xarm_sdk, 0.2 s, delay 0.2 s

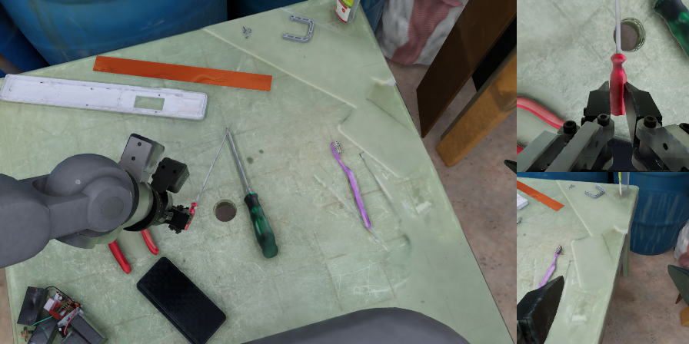R 294 -453 243, 75 30 -60, 38 -93 2, 88. L 355 74 94, 13 -28 -95, -63 -77 14, 13. Camera 103 8 916, 34 -8 -94, -24 -97 0
right.set_servo_cartesian([293.8, -453.4, 243.3, 178.5, -53.4, 23.4])
right.set_gripper_position(850)
left.set_servo_cartesian([355.1, 73.7, 93.9, 171.7, -15.7, -37.1])
left.set_gripper_position(123)

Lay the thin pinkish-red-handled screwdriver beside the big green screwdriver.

left.set_servo_cartesian([307.0, -42.6, 77.7, 170.9, -12.2, -11.1])
left.set_gripper_position(0)
